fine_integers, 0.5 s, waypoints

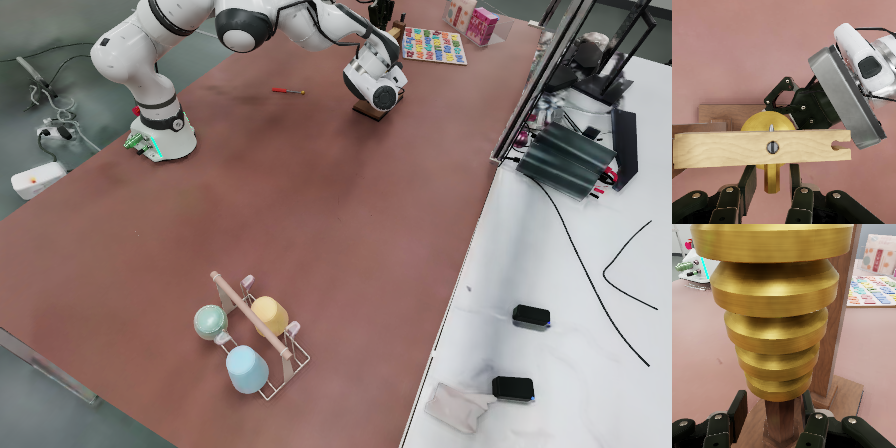R 483 37 95, -34 83 -43, 92 39 1, 49. L 461 44 278, 18 -19 -96, -13 -98 17, 34. Camera 848 -1136 859, -22 56 -80, 89 45 7
48307,3668,9456,-11583,-17522,-7430,4942,46112,4364,27832,29394,-1739,2857,3382

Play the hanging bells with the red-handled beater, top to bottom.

50240,249,9913,-11575,-17530,-7501,5024,42438,4764,31170,29405,-1636,2820,3554
